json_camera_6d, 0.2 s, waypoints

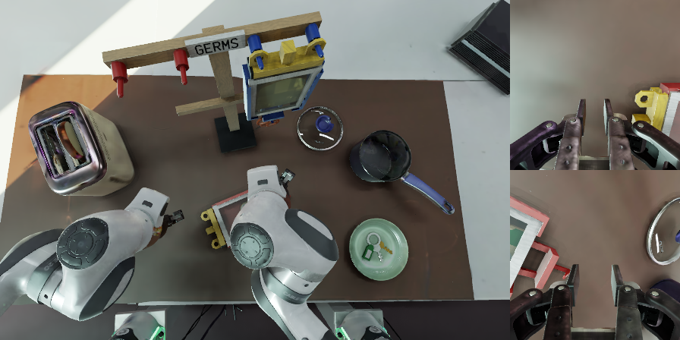R 75 41 635, 23 -19 95, 53 -80 -29, 35. L -257 156 648, -2 15 99, 92 -37 8, 24. Camera 763, 2 -15 -99
{"right": {"position": [0.075, 0.041, 0.635], "rotation": [-0.819, -0.568, 0.082, 0.527, -0.800, -0.287], "gripper": 0.035}, "left": {"position": [-0.257, 0.156, 0.648], "rotation": [-0.382, -0.915, 0.130, 0.924, -0.374, 0.078], "gripper": 0.024}}

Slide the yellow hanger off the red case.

{"right": {"position": [0.078, 0.066, 0.666], "rotation": [-0.614, -0.786, 0.071, 0.780, -0.618, -0.097], "gripper": 0.036}, "left": {"position": [-0.257, 0.156, 0.648], "rotation": [-0.382, -0.915, 0.130, 0.924, -0.375, 0.080], "gripper": 0.024}}
